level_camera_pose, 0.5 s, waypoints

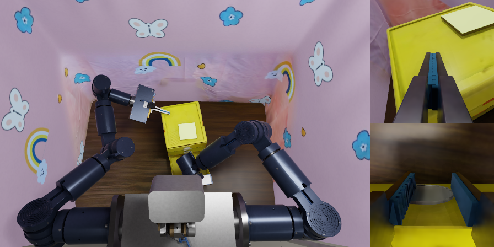R 42 1215 141, -1 100 5, -98 0 -17, 36. L -80 1018 443, 91 39 -15, -23 15 -96, 0. Camera 1257, 1 93 36, 100 -1 0
R511804285499600505402500483036 L480754361591539485477515404000

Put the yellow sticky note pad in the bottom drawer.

R511804285499600506402500482056 L480754361590541485477515404000
